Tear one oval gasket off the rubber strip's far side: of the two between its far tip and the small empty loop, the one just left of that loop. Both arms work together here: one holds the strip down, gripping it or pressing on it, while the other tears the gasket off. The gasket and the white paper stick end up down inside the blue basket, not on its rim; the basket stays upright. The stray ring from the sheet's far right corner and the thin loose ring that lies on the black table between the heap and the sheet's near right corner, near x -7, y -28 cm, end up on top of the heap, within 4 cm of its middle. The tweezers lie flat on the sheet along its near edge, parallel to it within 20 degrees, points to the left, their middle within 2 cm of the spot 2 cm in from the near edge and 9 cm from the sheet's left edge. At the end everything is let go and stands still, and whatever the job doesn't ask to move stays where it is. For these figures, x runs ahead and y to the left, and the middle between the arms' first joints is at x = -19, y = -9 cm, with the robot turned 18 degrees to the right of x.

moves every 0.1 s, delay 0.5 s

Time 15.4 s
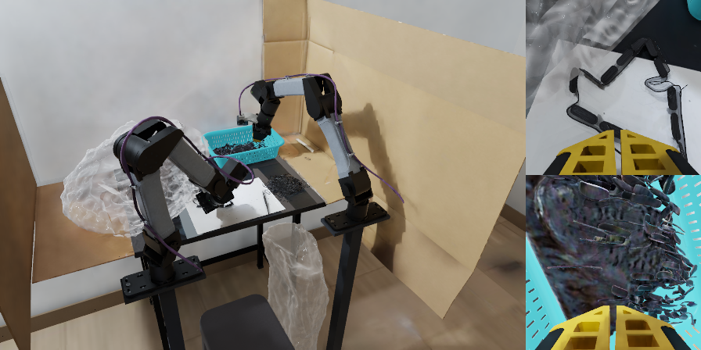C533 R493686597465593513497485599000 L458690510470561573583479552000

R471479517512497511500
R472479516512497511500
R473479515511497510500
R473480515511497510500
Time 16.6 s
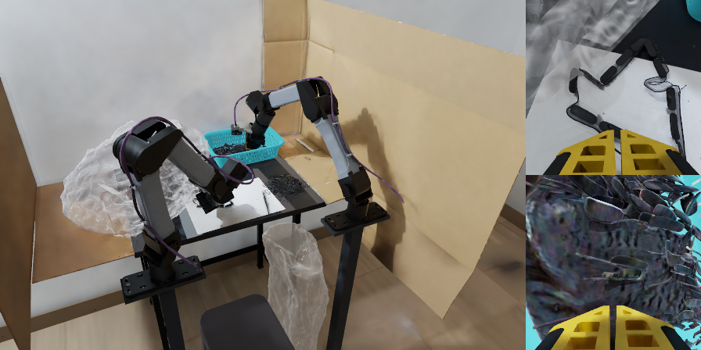C533 R486693597458589517494478597000 L458690509470561574583478551000

R501497501
R502500499
R502500499
R502500499
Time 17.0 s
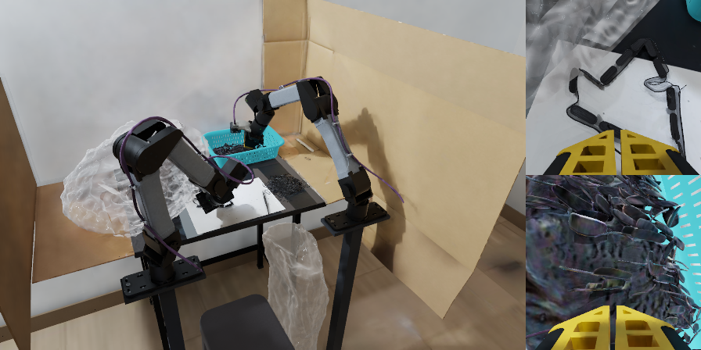C533 R484691600455587521494474596000 L458690509470561574583478551000

R502500499
R502500499
R502500499
R502500499
R502500499
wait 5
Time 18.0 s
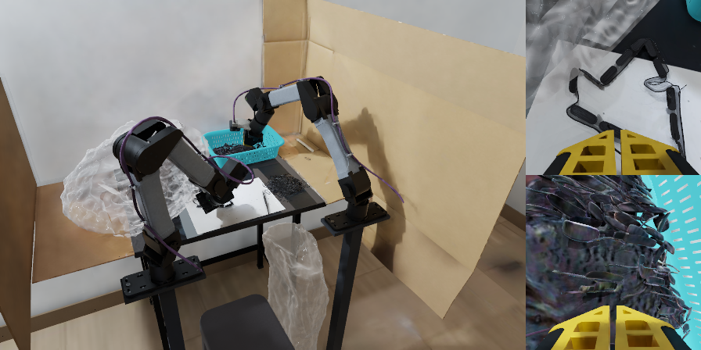C533 R484690600455587521494473596000 L458690509470561574583478551000

R502492501500504501514
R503485501500509502506
R507470502499518504500
R511455503499527506500
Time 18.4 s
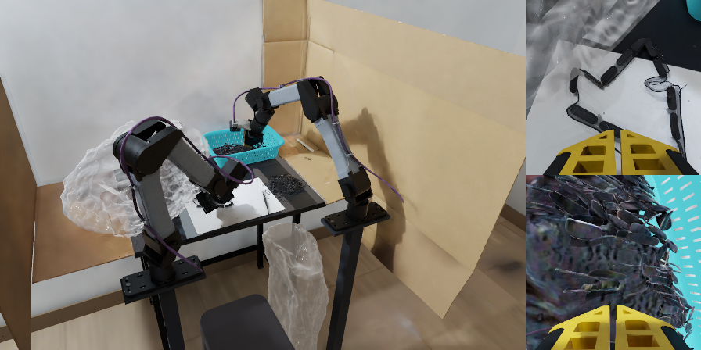C533 R484691600455587521494474596000 L458690509470561574583478551000

R524445504498538508507
R536445504497546509507
R556465505494551509509
R570483507493554510505
R583498511493557510508
